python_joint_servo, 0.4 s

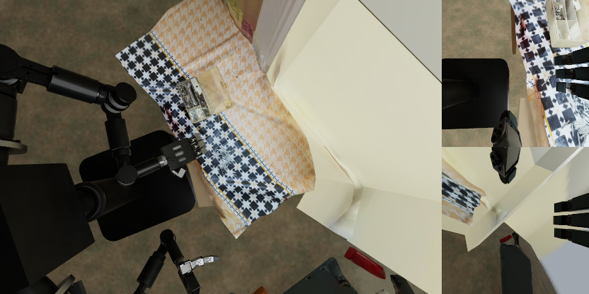R joints 95 -73 -123 -49 86 -126 -10, 344 -468 196, 92 0 -39, -1 100 -3, 114, tips -112 -40 144, -161 -174 131, -136 -196 131, -109 -214 123. L joints -132 -95 -6 74 21 -102 99, 351 20 72, -43 4 -90, 68 67 -29, 114, tips -112 42 144, -160 173 124, -135 195 124, -106 212 122. Camera 519 -35 1200, 2 4 -100, 93 -37 0
right.servo_j([1.661, -1.267, -2.153, -0.852, 1.505, -2.200, -0.182])
right.gripper.move(0.114)
right.move_thumb(-0.112, -0.040, 0.144)
right.move_index(-0.161, -0.174, 0.131)
right.move_middle(-0.136, -0.196, 0.131)
right.move_ring(-0.109, -0.214, 0.123)
left.servo_j([-2.301, -1.657, -0.098, 1.295, 0.367, -1.788, 1.724])
left.gripper.move(0.114)
left.move_thumb(-0.112, 0.042, 0.144)
left.move_index(-0.160, 0.173, 0.124)
left.move_middle(-0.135, 0.195, 0.124)
left.move_ring(-0.106, 0.212, 0.122)

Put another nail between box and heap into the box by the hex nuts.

right.move_index(-0.161, -0.173, 0.131)
right.move_middle(-0.136, -0.195, 0.131)
left.servo_j([-2.301, -1.570, -0.041, 1.433, 0.350, -1.746, 1.731])
left.move_thumb(-0.112, 0.043, 0.144)
left.move_ring(-0.107, 0.212, 0.121)
